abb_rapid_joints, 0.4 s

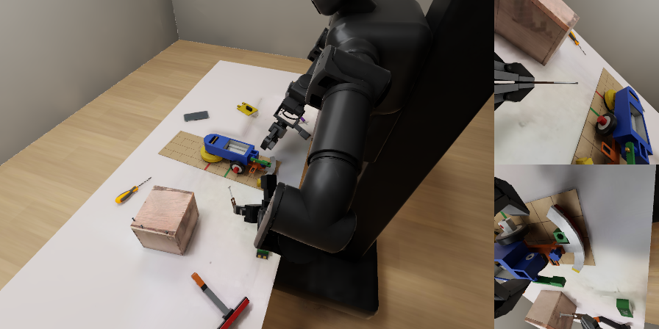R joints -15 -56 76 -122 78 7 28, 227 -45 95, 37 57 -73, 10 76 64, 91. L joints -20 80 -96 -114 18 -5 44, 239 282 93, 78 -28 -56, -59 -61 -52, 3. Camera 57 743 851, 21 -65 -73, -95 -31 0
T_ROB_R: MoveAbsJ [-14.6,-56.2,76.5,-121.9,78.0,6.9,28.3], vmax, fine, tool0;
T_ROB_R: g_MoveTo 91.4;
T_ROB_L: MoveAbsJ [-19.9,80.2,-95.8,-113.7,17.8,-4.8,43.9], vmax, fine, tool0;
T_ROB_L: g_MoveTo 3.2;

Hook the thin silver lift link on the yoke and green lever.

T_ROB_R: MoveAbsJ [-15.8,-56.8,71.4,-119.1,56.9,3.7,25.4], vmax, fine, tool0;
T_ROB_R: g_MoveTo 91.9;
T_ROB_L: MoveAbsJ [-21.4,78.5,-96.3,-111.7,1.9,-0.4,44.1], vmax, fine, tool0;
T_ROB_L: g_MoveTo 0.0;
